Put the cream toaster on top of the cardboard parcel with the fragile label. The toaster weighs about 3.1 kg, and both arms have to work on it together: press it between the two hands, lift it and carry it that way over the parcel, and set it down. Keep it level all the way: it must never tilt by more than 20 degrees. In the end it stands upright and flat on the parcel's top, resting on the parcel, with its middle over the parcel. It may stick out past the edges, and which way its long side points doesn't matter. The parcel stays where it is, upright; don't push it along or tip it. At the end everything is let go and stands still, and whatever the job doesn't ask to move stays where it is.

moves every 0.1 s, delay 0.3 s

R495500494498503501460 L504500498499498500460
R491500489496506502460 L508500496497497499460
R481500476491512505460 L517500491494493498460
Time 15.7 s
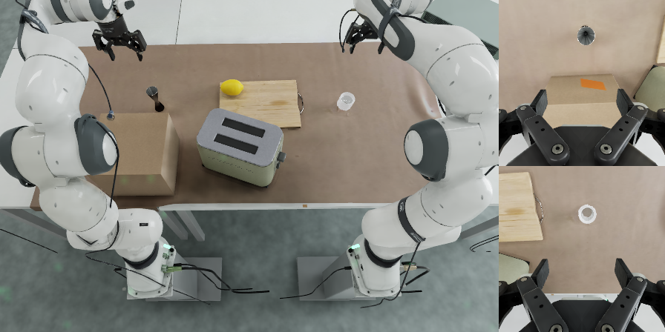C564 R592700453498600498600502498088e606640336 L399701449499600493600500496087e405641334

R471500465487518507460 L525501487491489497460
R463499457485521509460 L532500485489487496460
R460498453484523509460 L536500486488486496460
R460497450484524509467 L537500487488485495461
R461498447483525509483 L538501488488485495476
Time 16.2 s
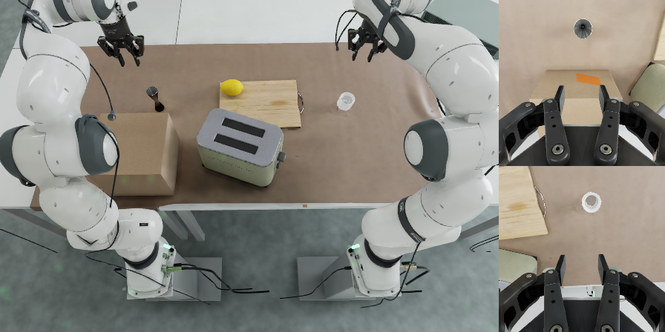C564 R588702447494599490599505486040e606640336 L403701446501599488600500501043e405641335

R462500444483525509493 L537502487488485495492
R463501442483525509500 L537503487488485496500
R463502442484525509500 L537504486487485496500
R463503441484525509500 L537505486487485496500
R464504440484525509500 L536506486487485495500
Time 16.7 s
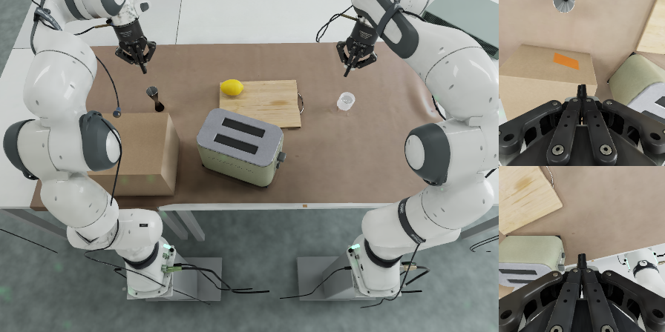C564 R574702432478594473590508457000e606640333 L415703440508596475598496519000e406642338

R464505440483525509500 L536507487487485495500
R465507441483525509500 L535510486487485496500
R465509443484526509500 L534512485487485496500
R465511445485526509500 L534515484487485496500
R465513447485527509500 L533517482487485496500
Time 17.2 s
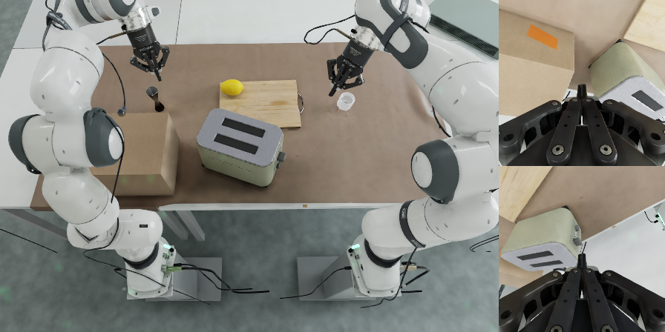C564 R560704414459583462572504431000e606638323 L427707435519591464593495536001e406643341

R464515448485527509500 L532519481486485496500
R465517449485528508500 L531520482486485496500
R465520451485528508500 L530522483487484496500
R466522452485528508500 L529524484487484496500
R466526455485527508500 L528526486488484496500
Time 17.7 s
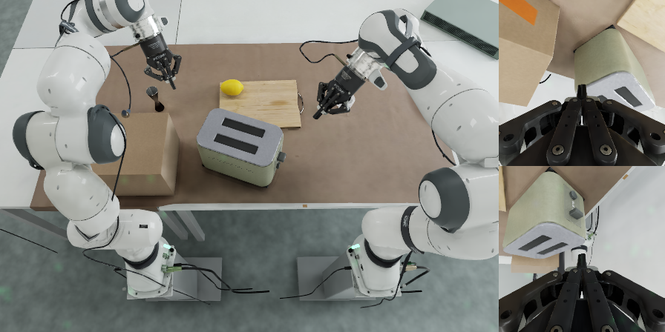C564 R547709396439568460549492413000e607638308 L437713430529584454585498552001e407644344

R466529457485527507500 L527527486488484496500
R468532463486526506500 L525526488489485497500
R471533468487525506500 L524526488489485497500
R477530476490520505500 L520522490492488497500
R482527483493516503500 L518519492494490498500
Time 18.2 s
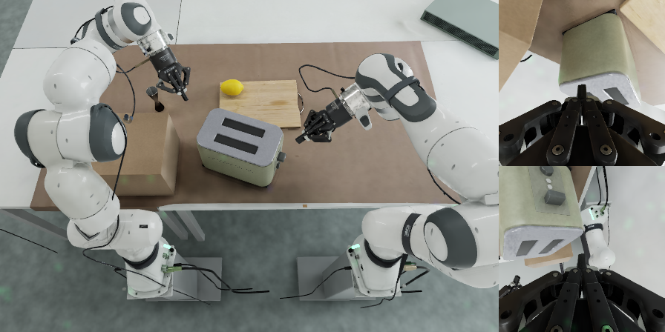C564 R534718380421553468522476406000e607641292 L446722425541575448576504565001e407645345

R487519491496511502500 L514514494496493499500
R490512496498507501500 L512509496497494499500
R494504499500505501500 L511505498498496499500
R496499500500503501500 L510502499499496499500
R496498501501503501500 L509501500499497500500
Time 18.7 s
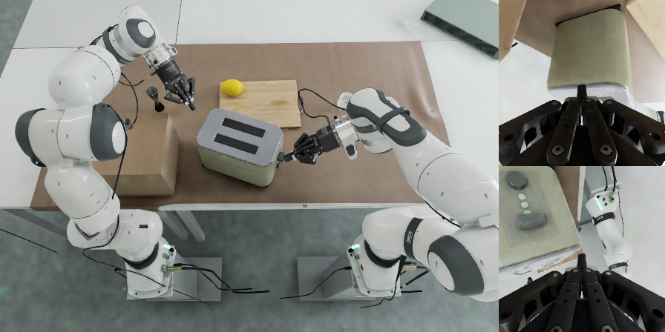C564 R526730373414545477506465407000e608644284 L450730421548569446569508572001e407645346

R497498501 L508500500500497500500
R497498500 L508500500500497500500
R497498500 L508500500499497500500
R497498499 L506500499
R499498499 L504500499
R500498498
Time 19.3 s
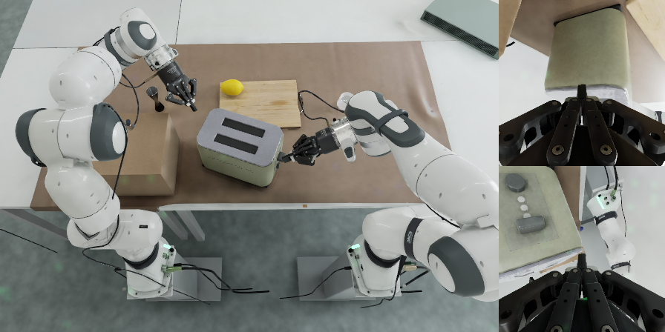C564 R525730373413545479504464407000e608644284 L452731421549569447568508573001e407645346

R501498499
hold
hold
hold
hold
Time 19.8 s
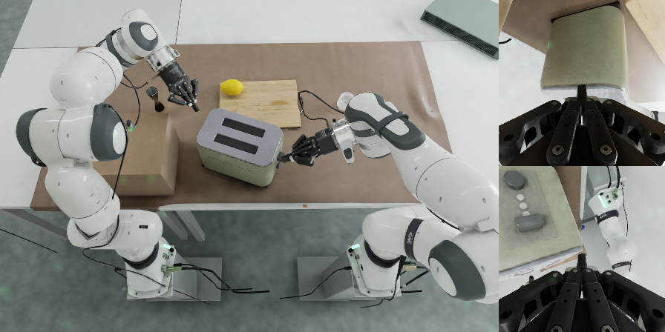C564 R524730373413545481503465406000e608645283 L453731421550568447567509574001e407645346

hold
hold
hold
hold
hold
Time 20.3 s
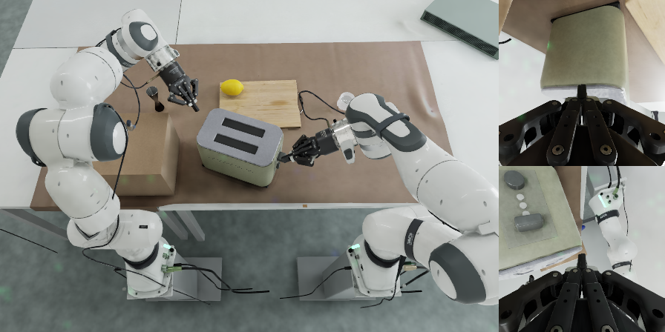C564 R524730372413545481503466406000e608645282 L453731421550568447566509574001e407645346

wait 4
R500508501 L500506500
R501515502 L500514501
R500527504 L502525501
R499536505 L503535500501500499500
R496539506500499500500 L505539499
R493540507 L507539498
R492531507 L508531498500503498500
R491523507500497502500 L508524499501503498500
R492512507501497502500 L506515501501503498500
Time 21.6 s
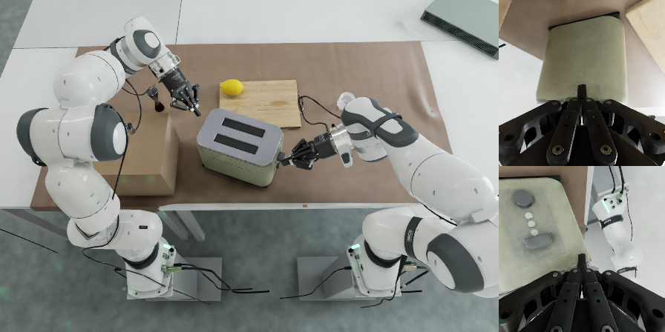C564 R524739373413546482500465406000e607643287 L454738420551569448565509576001e407645346

R493505507501498502500 L504510503501503497500
R495502506502498502500 L502507503501503497500
R496501505502498502500 L501507504501503497500
R496501504503498502500 L501507504501503498500
R497501504502498501500 L501507504501502498500
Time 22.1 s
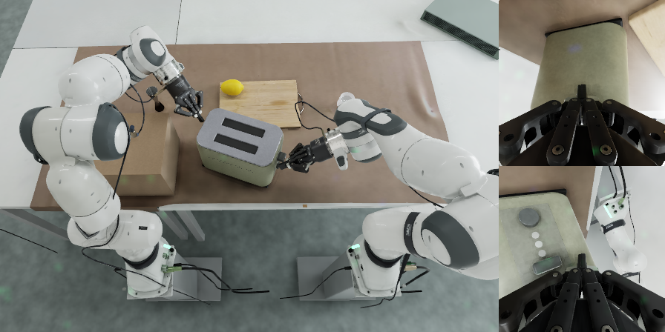C564 R523745374413546481501463407000e605640296 L456744419550569448565510576001e408645347

R497501504 L501506504
R498501503 L501505503
R499502502 L501502503
L501499502
L500497503
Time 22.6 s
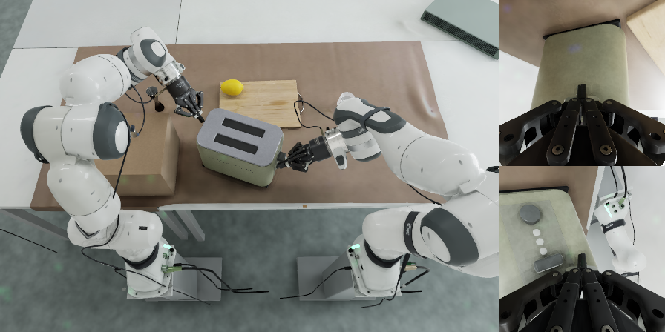C564 R522745375413546481502464407000e605640298 L456746419551569448566508575001e408646348

L499497503
L499497503
R501499499 L499498501
R501499499
R501499499
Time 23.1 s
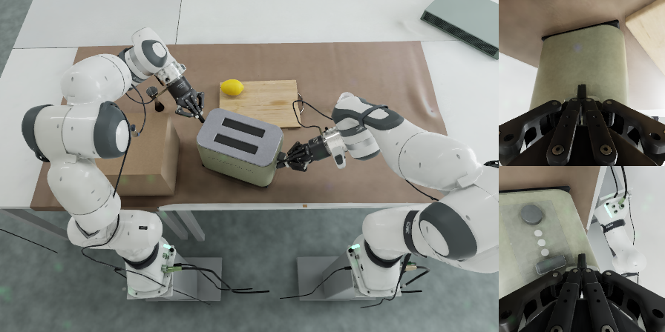C564 R522746375413545480503464407000e604639300 L456746420551569448566507574001e408646349

R501499499
R501499499
R501499499
R501499499
R501499499
R501499499
R501499499
R501499499
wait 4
R501501499
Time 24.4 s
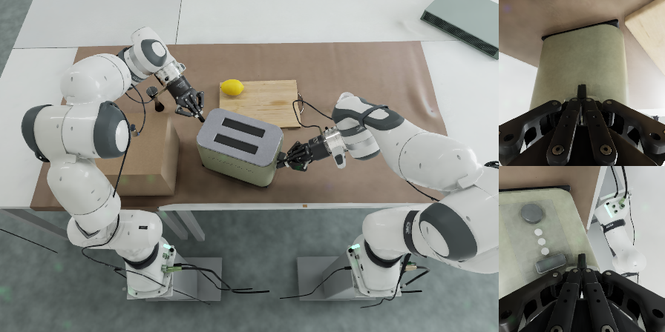C564 R522746375413545480503465407000e604639300 L456746420551569448566507574001e408646349

R501501499
R500500499 L501500501
R498500499 L502499501
R497500500 L504499500
R496500501 L505499499
R494500503 L506499498
R493499505 L507499497
R493498506 L508499496499500500500
R492496507499501501500 L508499495
R491495508 L509499494498500500500
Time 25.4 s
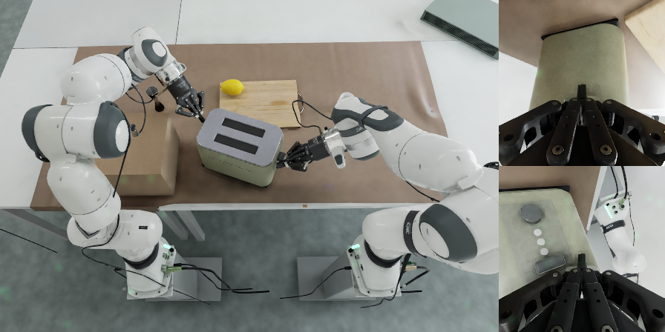C564 R522746375414546480503465406000e604639299 L457746420551569448567507574001e408646349

R491494509 L510498493
R488490512501502501500 L515497489498500498500
R485486515504503500500 L520495485497501497500
R482482517507503499500 L526493480496502497500
R478476520510504498500 L532490475494502496500
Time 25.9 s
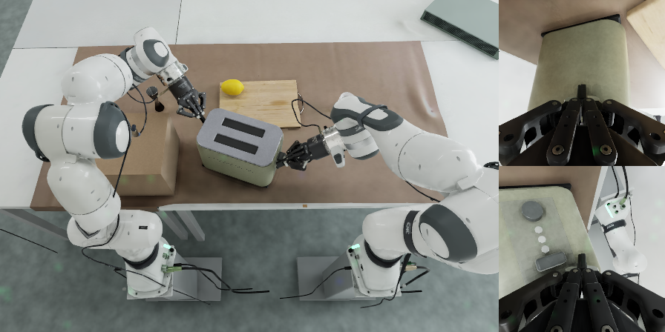C564 R521745376414546481502465406000e604640299 L458745419550568447567508574001e408646349

R476473521511504498500 L535488472494503495500
R474470522512504498500 L537487470493503495500
R474471523509504501500 L537487470493503495500
R474471524506503504500 L537487470493503495500
R474471524503503506500 L537487470493503495500
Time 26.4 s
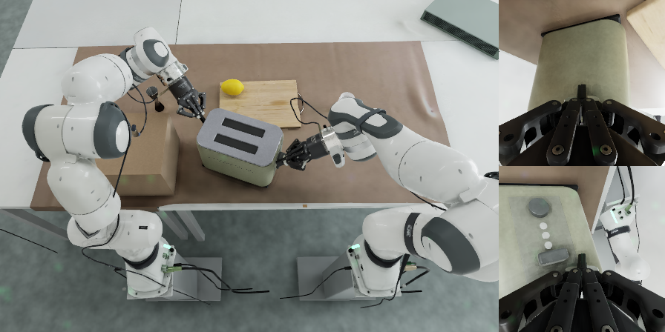C564 R521745376416553485500473404000e604641294 L458745419550568447567508574001e408646349

R474471524501503507500 L537487470493503495500
R474471524501503507500 L537487470493503495500
R474471524501503507500 L537487470493503495500
R474471524501503507500 L537487470493503495500
R474471524501503507500 L537487470493503495500
R474471524501503507500 L537487470493503495500
R474471524501503507500 L537487470493503495500
R469462527502503508500 L541480466492503494500
R465452531502503510500 L546474463492503493500
R462445532502504511500 L548469461491503492500
R460438534503504512500 L551463458490503492500
R459433535503504513500 L552459458490504491500
R458428535503504514500 L553455457490504491500
R458426535503504514500 L552453457490504491500
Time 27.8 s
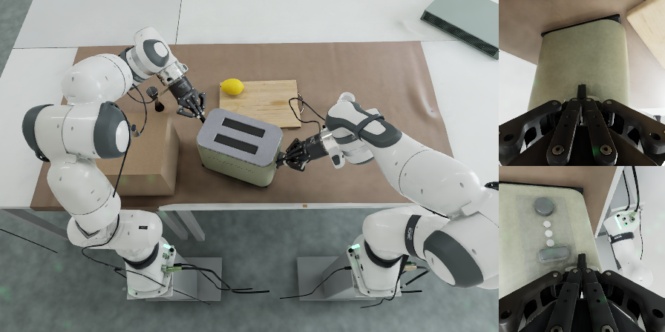C564 R521745377418556488499478403000e605642290 L458745419550568447567508574000e408646349

R458424535503504514500 L552451457490504491500
R458422535503503514500 L552449457490504491500
R459420535503503514500 L552448456490504490500
R459419534503503514500 L552447456491504490500
R460417534503503514500 L551447456491504491500
